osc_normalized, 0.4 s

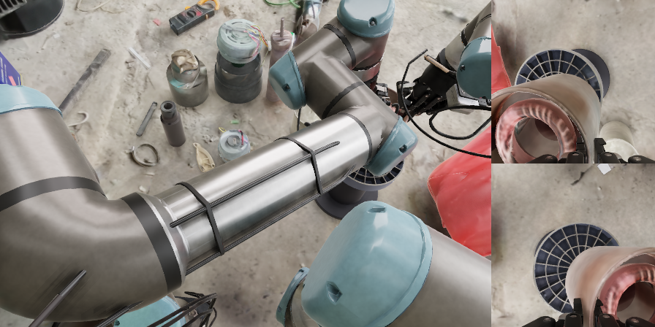R 468 -251 384, 0 19 -98, 0 98 19, 12. L 468 -133 387, 17 -19 -97, 0 98 -19, 11. Camera -12 57 1034, 45 3 -89, 10 -100 2

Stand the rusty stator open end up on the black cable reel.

[-0.048, -0.070, -0.018, 0.000, 0.000, 0.000, 1.00, -0.049, -0.068, -0.018, 0.000, 0.000, 0.000, 1.00]
